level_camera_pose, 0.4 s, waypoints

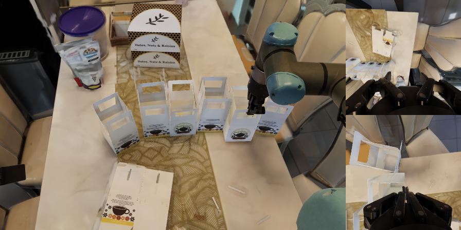R 258 709 526, 1 100 0, 1 0 -100, 4. L -327 466 198, -6 88 48, -99 1 -15, 88. Camera 902, 0 81 59, 100 0 0
R565677382501600500501500400004 L418616300494588548401501485088

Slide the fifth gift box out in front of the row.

R566677361501600501501501400003
